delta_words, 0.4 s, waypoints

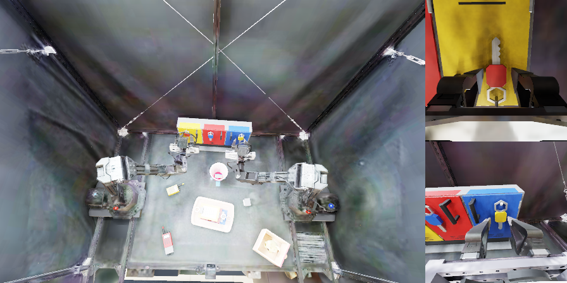R 159 947 471, 6 17 98, 100 0 -6, 40. L -130 947 497, 6 18 98, -100 -1 7, 40. Camera 1139, 1 90 44, 100 -1 0

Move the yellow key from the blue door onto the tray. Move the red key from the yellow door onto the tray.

R right 3 up 3 away 3 tipaway 0 close 1 L right 1 down 1 tipaway 0 open 1
